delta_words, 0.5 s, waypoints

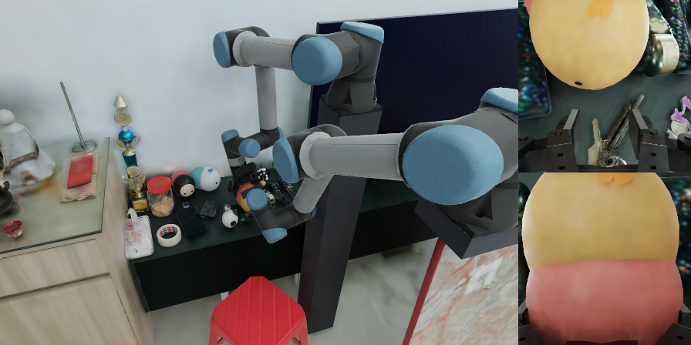R -60 1015 1231, 23 95 -19, -83 9 -55, 85. L 9 1004 1097, 6 78 62, 90 -31 29, 38. Camera 1212, 0 59 81, 100 0 0

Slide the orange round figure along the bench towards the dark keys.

R up 2 near 2 tipaway 0 close 1 L right 0 tipaway 0
